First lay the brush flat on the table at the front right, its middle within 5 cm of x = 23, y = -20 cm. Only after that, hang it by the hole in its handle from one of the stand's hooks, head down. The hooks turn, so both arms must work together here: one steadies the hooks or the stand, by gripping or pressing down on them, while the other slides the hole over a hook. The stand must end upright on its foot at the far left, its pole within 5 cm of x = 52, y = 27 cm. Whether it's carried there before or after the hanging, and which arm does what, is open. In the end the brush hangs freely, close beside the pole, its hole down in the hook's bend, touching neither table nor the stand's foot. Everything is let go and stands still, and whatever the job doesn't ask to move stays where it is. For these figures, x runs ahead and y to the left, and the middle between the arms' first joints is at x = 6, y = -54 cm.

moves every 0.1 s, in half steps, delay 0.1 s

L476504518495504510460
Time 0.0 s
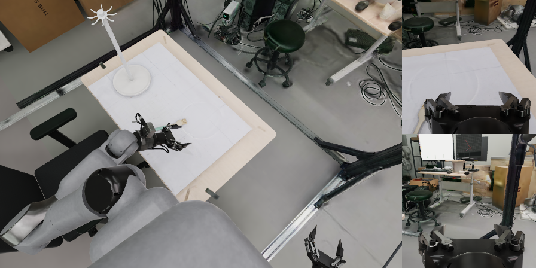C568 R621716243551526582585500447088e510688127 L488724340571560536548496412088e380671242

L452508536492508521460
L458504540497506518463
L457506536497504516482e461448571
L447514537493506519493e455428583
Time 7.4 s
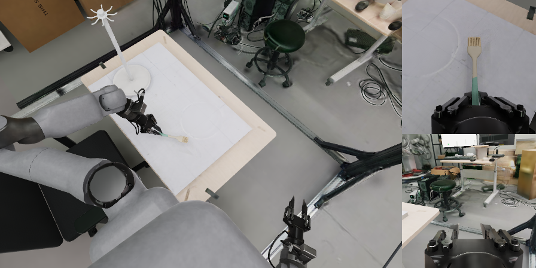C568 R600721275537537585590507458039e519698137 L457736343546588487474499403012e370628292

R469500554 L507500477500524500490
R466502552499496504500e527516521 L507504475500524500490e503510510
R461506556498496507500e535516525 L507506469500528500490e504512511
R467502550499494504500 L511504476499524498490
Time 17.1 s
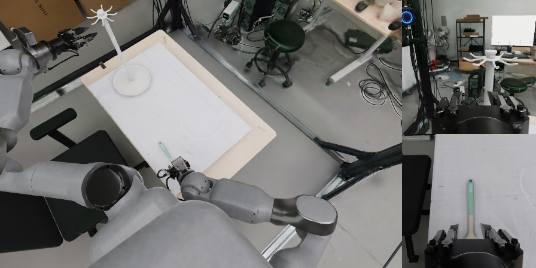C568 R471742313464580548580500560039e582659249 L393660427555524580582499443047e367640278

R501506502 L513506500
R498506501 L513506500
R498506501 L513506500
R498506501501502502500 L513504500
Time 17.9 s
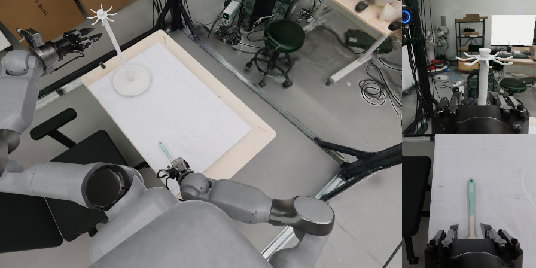C568 R471744314463579549580500560039e581661249 L398662428555524580582499443047e367641277

R500508500 L515506500
R498508501 L515506500
R498508501500502500500 L513506500
R500506500 L513504500
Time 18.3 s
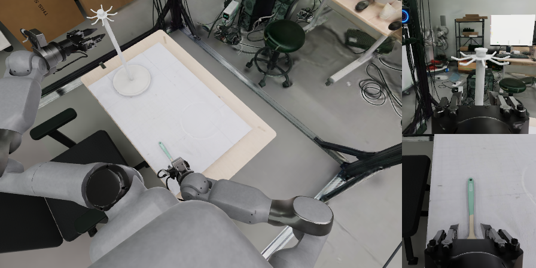C568 R470745314464579549580500559039e581662248 L401662428555524580582499443047e367641277

R501506502 L513506502
R501506504 L513506502
R498506501 L512506505
R498506501 L514504506
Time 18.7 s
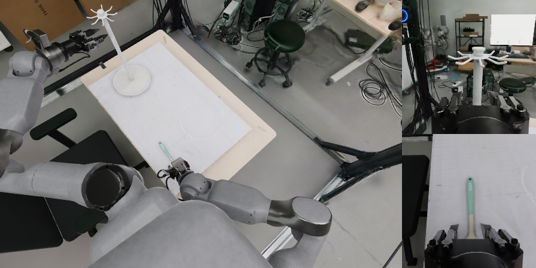C568 R470746314464579549581500559039e580663248 L402663428555524580582499443047e367641278

R499506503501502502500 L514504506
R501506502 L514504506
R500506500 L513506507
R504508501 L513506508
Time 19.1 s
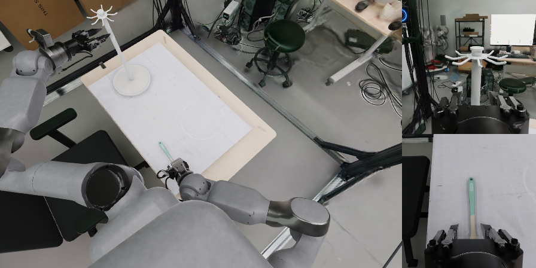C568 R470747314463579550581500559039e580664248 L404664430555524580582499443047e368642279

R503508501 L511504509
R502508499 L510504512
R502508499 L508504512
R502508499 L505504511
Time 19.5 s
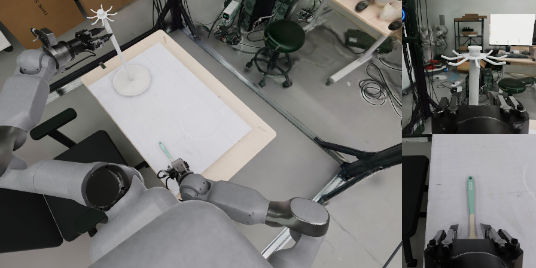C568 R470748314464579550581500559039e580665247 L407664431556525579582499443047e368642281

R502506499 L505504511
R500506500 L505504511
R500506500 L504504507
R502508499 L501502504
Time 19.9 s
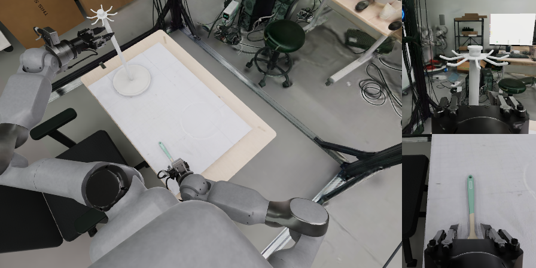C568 R470749314464579550581500559039e579665247 L408665433556525579582499443047e368642282

R500508500
R502508499
R502508499
R500508500
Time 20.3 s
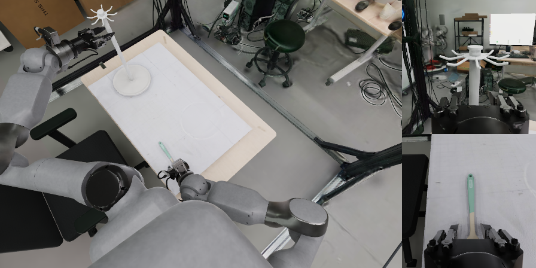C568 R470750314464579550581500559039e579666247 L408665433556525579582499443047e368642283

R502508499
R501508497
R501510497
R503512497
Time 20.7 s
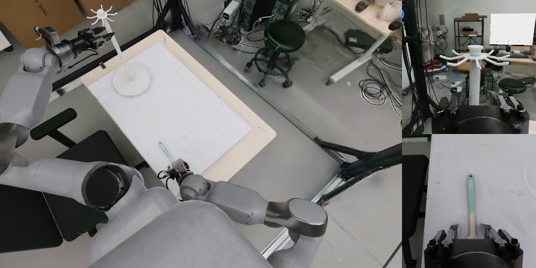C568 R470750315463578550581500559039e579666247 L408665433556525579582499443047e368642283

R500500500
R500500500500500500500
hold
hold
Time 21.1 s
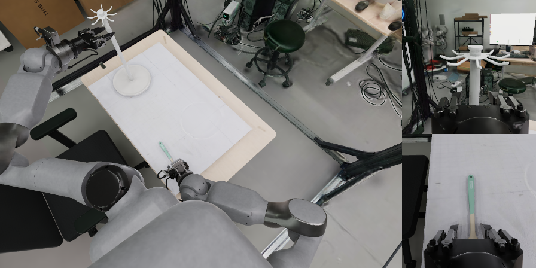C568 R469750315463578551581500559039e579667247 L408665433556525579582499443047e368642283

hold
hold
R502502499500500500487 L500500500500500500483
R502500499500500500487 L500500500500500500483
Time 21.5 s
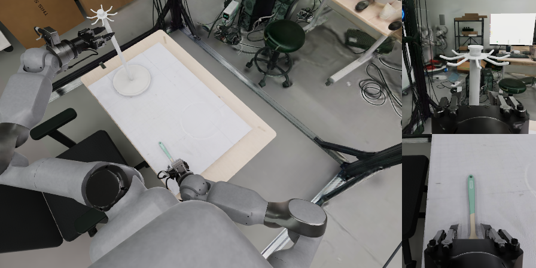C568 R469750315463578551581500559035e579667247 L408665433556525579582499443042e368642283

R502500499500500500464 L500500500500500500460
R500500500500500500471 L500500500500500500466
R500500500500500500484 L500500500500500500480
R500500500500500500491 L502500499500500500482
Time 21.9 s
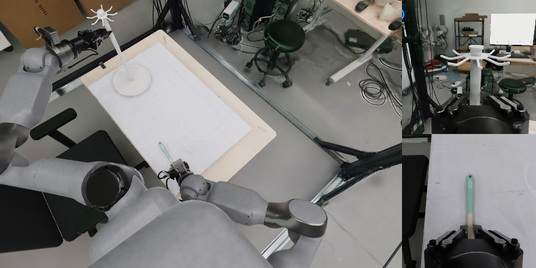C568 R470750315463578551581500559009e580667246 L408665434555525580582499443018e368642283

R500500500500500500491 L502500499500500500482
R500500500500500500491 L502500499500500500482
R510474505507498508491 L502490499
R521448512514496517491 L502482499
R533448519517494520491 L510474491500502500490
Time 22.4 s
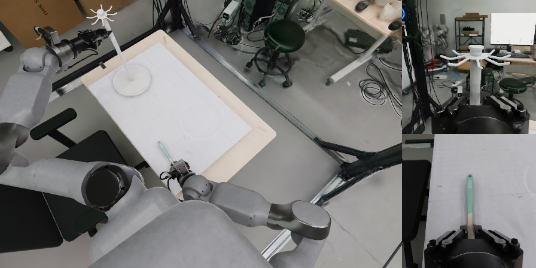C568 R471747315459575552580502560010e582666244 L408665434555525580582499443018e368642282

R531454520519494521491e550502430 L519470486502504499490
R535468518519496519491e540514427 L539472471504508499490
R528474514517496522491 L554478458504510499490
R523482514512496513491 L546484465502508499490
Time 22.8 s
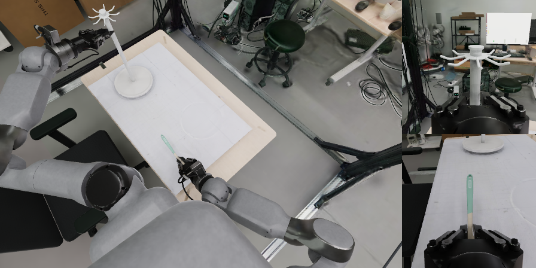C568 R477736320444556560576506565010e592665231 L414662428559526577580499440018e368641279

R526492511509498510491 L544484465502508499490
R521482514512496513491e513514460 L550484459504510499490
R530488516512496513491e512518457 L559488453504512499490
R519492513509500508491 L541488470502508499490
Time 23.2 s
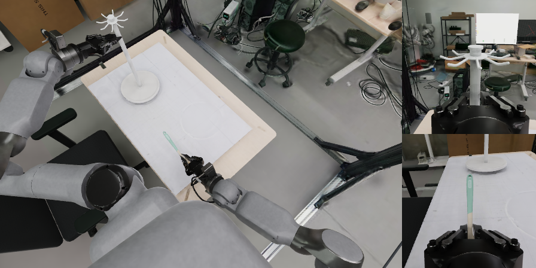C568 R481733321437546562573508568010e595665224 L424662420564526573576499435018e367641274

R521492512509500508491 L541490469502508499490
R519480513512496513491 L548488460502508499490e502514479
R531486518514498510491 L559488453504510499490e501516475
R521490512510500505491 L541486470504508499490
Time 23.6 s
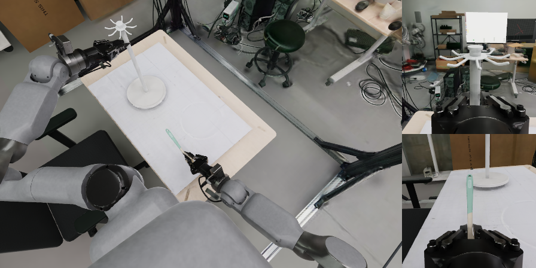C568 R484731323433537564571508570009e596667220 L432662413567526569572498431018e367642271

R518490511509500508491 L539488471504508499490
R519480513514496512491 L547490462502508499490
R531484518514498512491 L560490452502510499490
R523492514508500506491e497516484 L541490469502508499490
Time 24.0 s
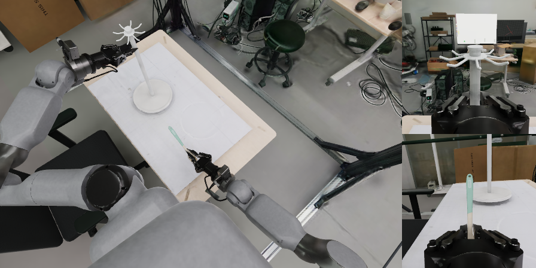C568 R488727325428525565569507572009e597668217 L442661405571526565568499426018e367643268

R519490513510500505491e497516484 L539490469502508499490
R519478513514498512491 L546492460502508499490
R528480516514498512491 L560492450502512499490
R523490514510500505491 L540492467502508499490
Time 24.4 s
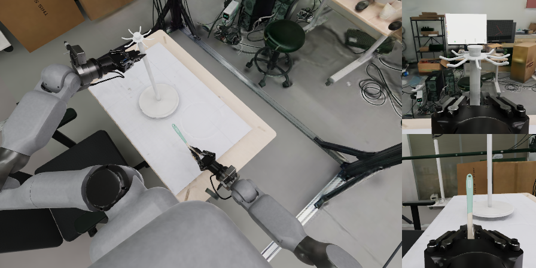C568 R490724327426515566567505574009e596671214 L450661398575526561564499423018e367643265

R521486512510502505491 L539492469502506499490e503512489
R521474512514500510491 L546494460502508499490e503514489
R526474515516500512491 L560490450501512497490
R521486514511502507491 L541490469501508497490
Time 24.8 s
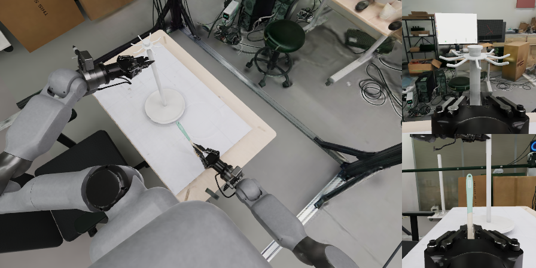C568 R494719329425504566566503575009e595673213 L459661391578526557559499419018e367645263

R517482514510502505491e489524485 L539492469502508499490
R517464514516502510491e486532481 L549492462504508499490
R524462516516504512491 L560492450502510499490
R518480511510502505491 L540490467502508499490
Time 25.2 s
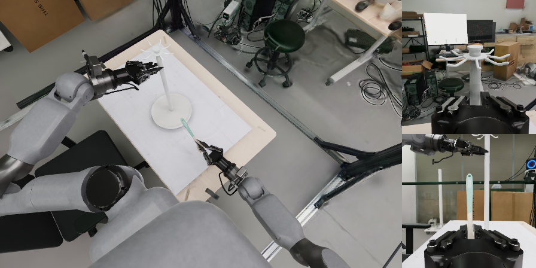C568 R498713331426493566567499575009e593678211 L468662383581526552554499416018e368645262

R516472512510504505491e486526483 L539490469501508497490
R515456514514506510491e478536477 L548492460501508497490
R519452515516508512491 L561492448501512497490
R516472510510504505491 L540492467502508499490
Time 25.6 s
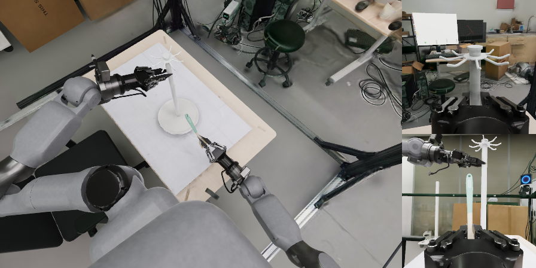C568 R501705333429481568569496572009e589683207 L478661374585526546548498412018e368645262

R512460511510508505491e481528479 L537492472502506499490
R510436514514512510491e472540469 L547492462502508499490e501514504
R509442510512510511491 L548492460501510497490e502514506
R507442508509512508491 L534496475503506497490
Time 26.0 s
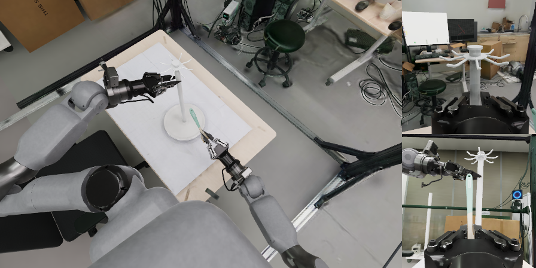C568 R503697335433473570573495568009e586688204 L485662368587526542544498410018e368646262

R505430509507518508491e478528471 L522502485504504499490
R497440503507512508491e472532471 L517502486
R495448504505512509491 L510502493
R497452509502514506491 L504504499
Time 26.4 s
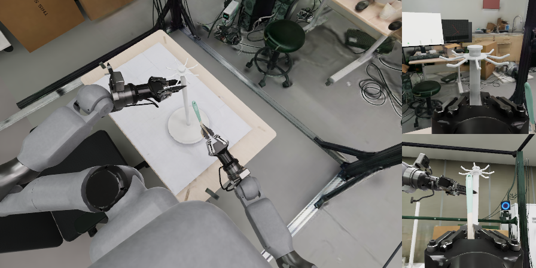C568 R505686338444467576581496558009e583693199 L489663365588526540542499409018e368647262

R489450504502510506491 L503504501
R494464502501508504491e481518487
R492472502501506502491e478520490 L499498503
R491476505499506504491
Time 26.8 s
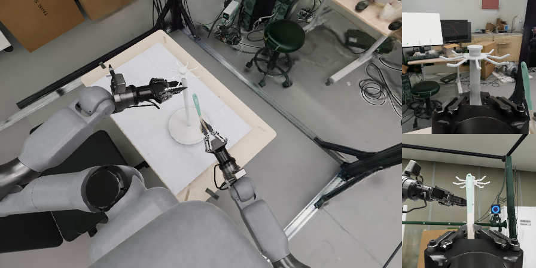C568 R503679338449466579584498554009e580695198 L490664365588526540542499409018e368647262

R492476507501506504491 L499500503
R491480505501506502491
R495484504 L499500503
R494482502501504502491 L497500503
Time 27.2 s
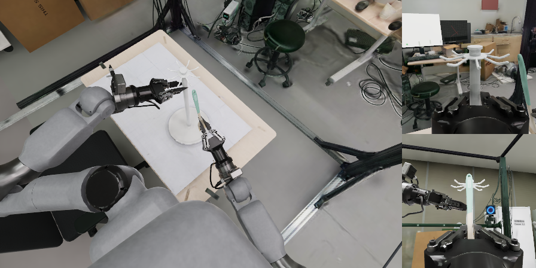C568 R501675339453465581587499550009e578697198 L490665364588525540541499409018e368647262

R495484506 L497502503
R493484504501504502491 L497502503
R497488503 L497502503
R496492501 L497502503
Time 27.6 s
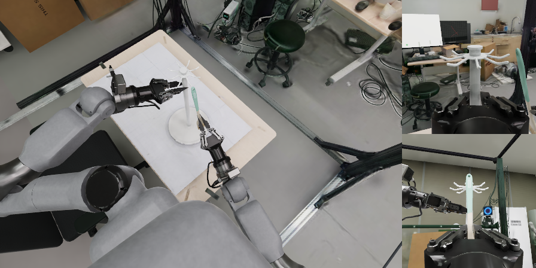C568 R501674340455465582588500548009e577697198 L490665364588525540541499409018e368647262

R501494502 L497502503
R501496502 L497502503
R501496502 L497502503
R501496502
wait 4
R497502505501500502491
R497506509
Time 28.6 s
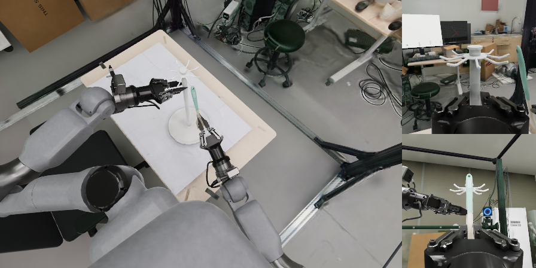C568 R500673340456465582588500547009e577698199 L490665365588525540541499409018e368647262

R497510511501502502491
R497512511
R495508506
R498506501
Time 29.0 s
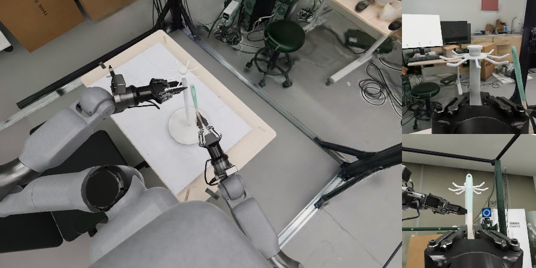C568 R500673342457463583589501546009e575699201 L490665365588525540541499409018e368647262

R500504500
R500504500
R500504500
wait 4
R496500501499500503491
R493500504
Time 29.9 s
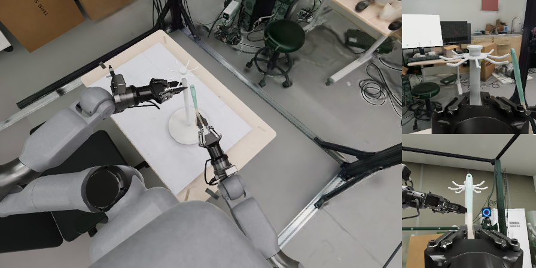C568 R500674342457464583589501547009e575699201 L490665365588525540542499409018e368647262

R492502507
R495504510
R495506510
R493504511
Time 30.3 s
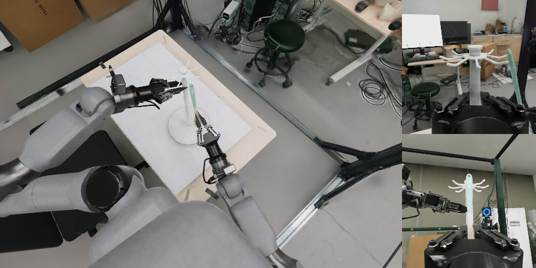C568 R498674344457464583588502547009e574700202 L490665365588525540542499409018e368647262

R493504513503500501491
R493504513505500503491
R493508513505500503491
R493508513507500502491
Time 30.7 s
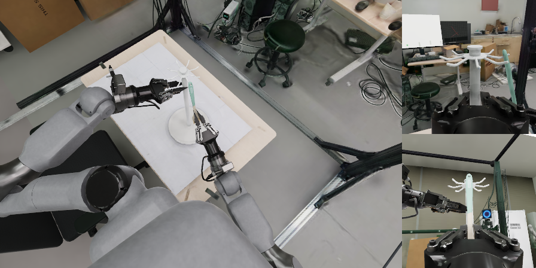C568 R497675346458461582588502547009e571701205 L490665365588525540542499409018e368647262

R493506513507502502491
R494508514508502504491
R493506513508500504491
R494508514508500504491
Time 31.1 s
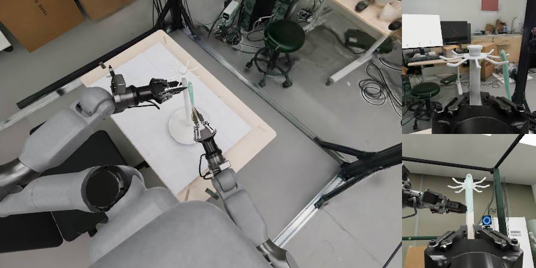C568 R496675348459455579589502546009e567703208 L490665365588525540542499409018e368647262

R494506514508500504491e464518513
R494508514508500504491e460520512
R500504513508502504491
R498504513508502504491
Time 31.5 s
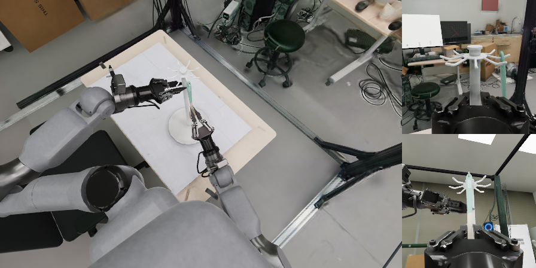C568 R494676351460449576588502547009e561705212 L490665365588525540542499409018e368647262

R496502514508502506491
R497504516508500506491
R497506511507500502491e461514510
R502506508e470512499
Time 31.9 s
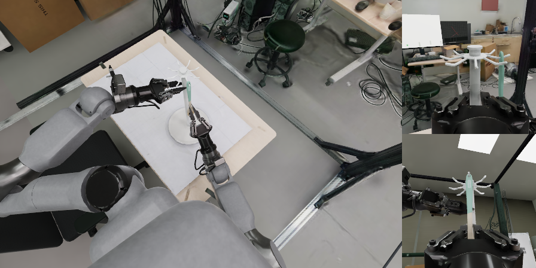C568 R492676353462443573588502547009e556707215 L490665365588525540542499409018e368647262

R506504505
hold
hold
hold
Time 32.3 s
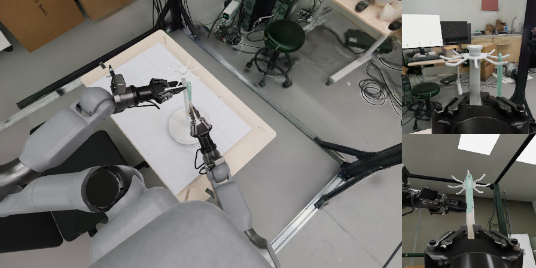C568 R493677353463442573588502547009e553708215 L490665365588525540542499409018e368647262

R500498500500500500522
R501498497500500500522
R514504472497500499517
R528512447495500497505e514512431
R526512456495502497500e506512437
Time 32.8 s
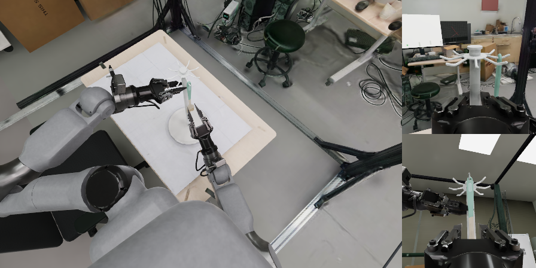C568 R496679349462444574588501547029e555708210 L490665365588525540542500409018e368647262

R524506455496500499500 L500494500
R529506445495500497500 L500486500
R526510456495500497500e509502441 L500486500
R521506454496500499500e500504439 L501482504
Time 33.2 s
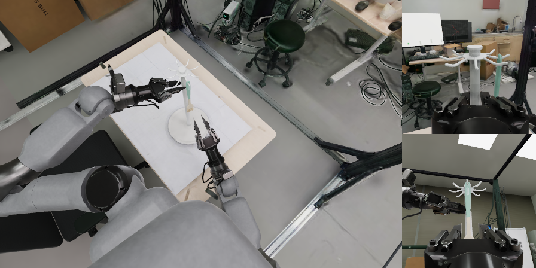C568 R500680340461447576588502547030e558709198 L489664365588526541542499409018e368647262

R528508443493500498500 L502474506
R524512457495500497500 L505474503
R509498482e488504474 L498478513501502497490
R501496496e477510486 L490480528
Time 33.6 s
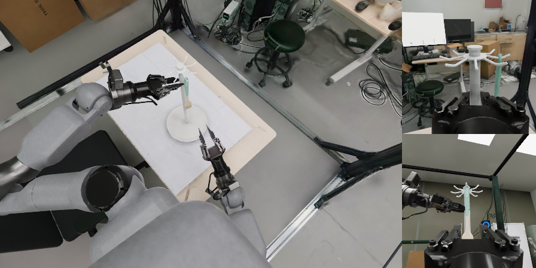C568 R505682332460450577588502547030e560708188 L487663368587527542543499410018e368647263

L481480548501498497490
L475482556503496495490
L483484541
L483486541501500497490
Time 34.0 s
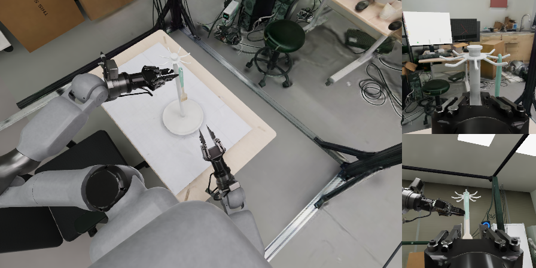C568 R505682332461450577588502547030e557710187 L481662378585527545546499411018e368646268

Re481508491 L481486548501500497490
Re476510491 L477484555503498497490
L477482555503498497490
L477484555501498497490
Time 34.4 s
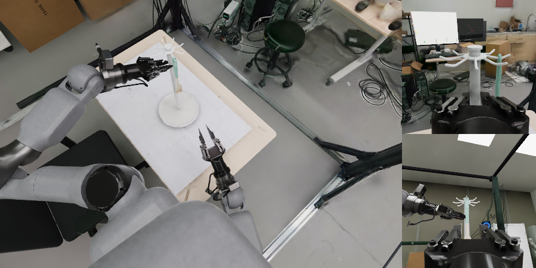C568 R505682332461450577588502547030e555711186 L474663390584527547549499413018e368646275

L477482555503498495490e506510534
L477480555503498495490e507510536
L478482557503498497490
Re481508493 L479484555503498497490
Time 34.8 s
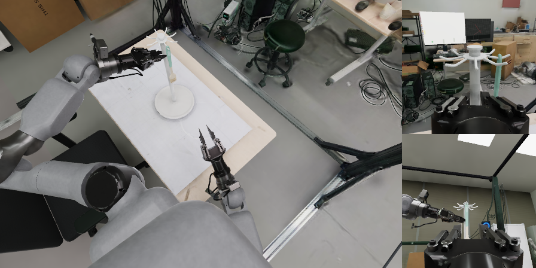C568 R505682332461450577588502547030e555711186 L468662401583527549552499414018e369646281

Re479508494 L477484555503498497490
L478484557501498497490
L479482555
L479482555503498495490
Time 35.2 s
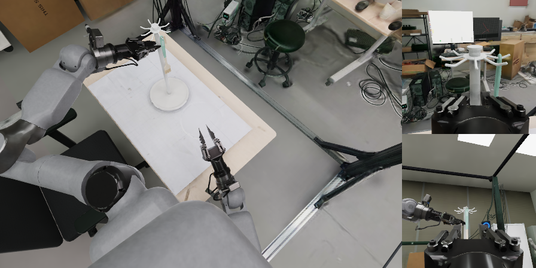C568 R505682332461450577588502547030e552711185 L460663415581528552555499416018e370645289

L477482560503498495490
L479482555503498497490
L480480557503498497490
Re486504494 L480482557503498495490
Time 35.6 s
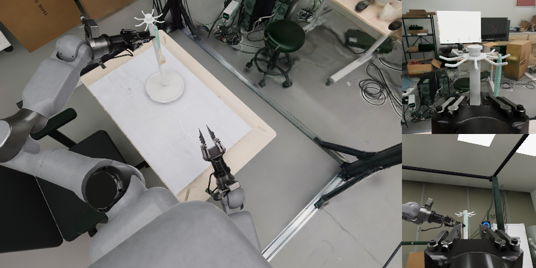C568 R505682332461450577588502547030e552712185 L454663425579527555557499418018e372643296

Re486504494 L480482557
L480480557503498497490
L479480561503496497490
L480480557
